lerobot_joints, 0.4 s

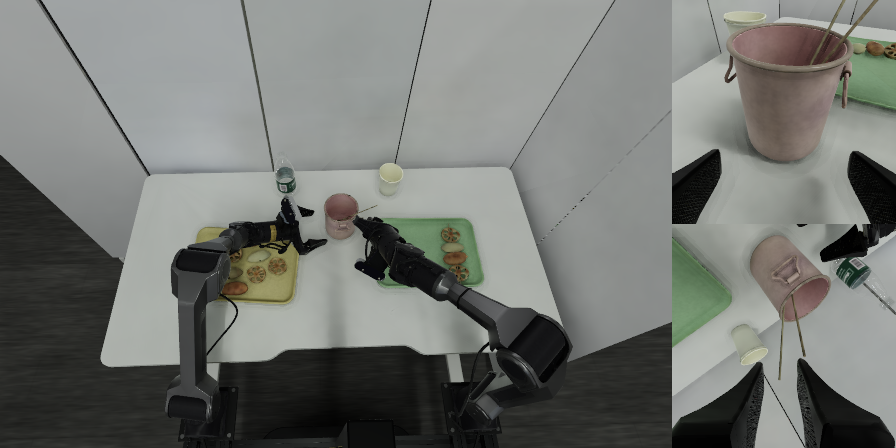R joints 40 92 -61 -54 27 -70, 382 -85 209, 76 17 -62, 24 82 52, 25. L joints -8 135 -79 84 -53 -43, 469 60 50, 32 -86 -41, -94 -35 1, 98. Camera -96 30 1034, 50 -2 -86, -2 -100 2
{"right_j1.pos": 40.4, "right_j2.pos": 91.8, "right_j3.pos": -61.4, "right_j4.pos": -54.1, "right_j5.pos": 26.7, "right_j6.pos": -70.1, "right_grip.pos": 25, "left_j1.pos": -8.4, "left_j2.pos": 134.7, "left_j3.pos": -79.3, "left_j4.pos": 83.9, "left_j5.pos": -53.4, "left_j6.pos": -43.2, "left_grip.pos": 99}

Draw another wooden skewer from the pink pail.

{"right_j1.pos": 43.5, "right_j2.pos": 93.5, "right_j3.pos": -64.9, "right_j4.pos": -56.1, "right_j5.pos": 31.1, "right_j6.pos": -73.7, "right_grip.pos": 26, "left_j1.pos": -8.4, "left_j2.pos": 134.7, "left_j3.pos": -79.3, "left_j4.pos": 83.9, "left_j5.pos": -53.4, "left_j6.pos": -43.2, "left_grip.pos": 100}
